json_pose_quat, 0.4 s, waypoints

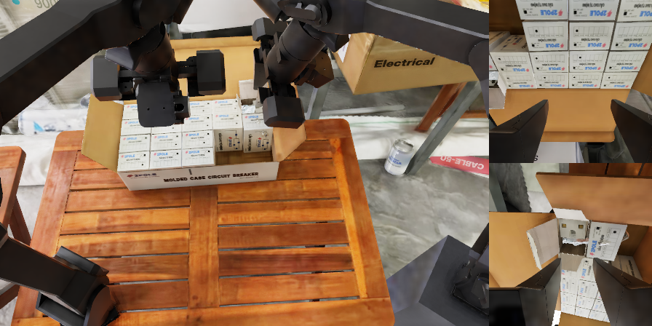R 326 28 131, 17 35 -92, -98 -5 -20, 30. L 301 179 170, 34 1 -94, -2 100 0, 60. Camera -111 80 636, 51 -3 -86, -5 -100 1
{"right": {"position": [0.326, 0.028, 0.131], "rotation": [0.189, -0.724, 0.662, 0.055], "gripper": 0.030}, "left": {"position": [0.301, 0.179, 0.170], "rotation": [0.173, -0.012, 0.985, 0.003], "gripper": 0.060}}

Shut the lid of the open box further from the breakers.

{"right": {"position": [0.287, -0.069, 0.158], "rotation": [0.203, -0.754, 0.625, -0.006], "gripper": 0.020}, "left": {"position": [0.301, 0.179, 0.169], "rotation": [0.169, -0.015, 0.985, 0.005]}}
